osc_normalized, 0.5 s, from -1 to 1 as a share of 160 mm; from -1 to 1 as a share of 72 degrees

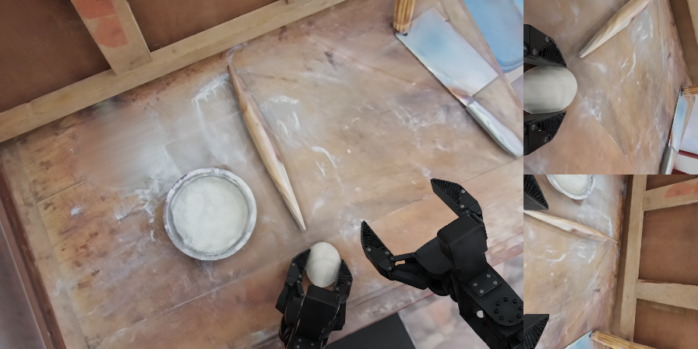R 276 -235 199, 82 9 -57, 14 -99 4, 108. L 240 -127 18, 60 -54 -59, -67 -75 0, 54. Camera 188 5 1090, 21 -9 -97, -39 -92 0

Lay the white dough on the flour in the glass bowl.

[0.000, 0.000, 0.000, 0.000, 0.000, 0.000, -1.00, 0.283, 0.237, 0.336, 0.004, 0.002, -0.031, 0.39]
